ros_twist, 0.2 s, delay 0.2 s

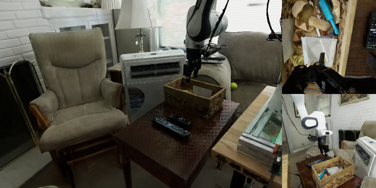R 411 -50 196, 2 -2 -100, -8 100 -2, 76. Camera -20 682 523, 68 -59 -44, -68 -73 -7

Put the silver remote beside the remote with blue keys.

twist: {linear: {x: 0.034, y: -0.145, z: 0.009}, angular: {x: 0.00, y: -0.02, z: 0.00}}
gripper: {position: 0.076}
